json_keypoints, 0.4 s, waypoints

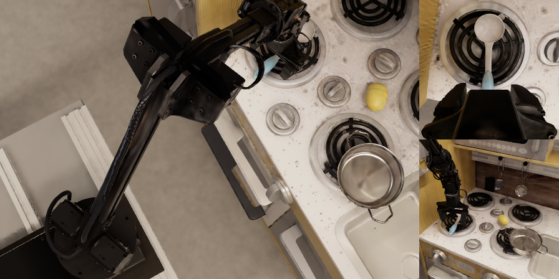R 343 134 61, 1 0 -100, 28 -96 0, 56. Camera 97 -109 923, 11 20 -97, 87 -49 0
{"arm": {"points": [342.6, 133.8, 180.5, 332.9, 170.1, 60.4, 353.9, 97.0, 60.7]}}

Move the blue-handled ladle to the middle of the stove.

{"arm": {"points": [334.3, 132.0, 155.1, 324.9, 168.6, 35.1, 344.9, 95.3, 35.2]}}
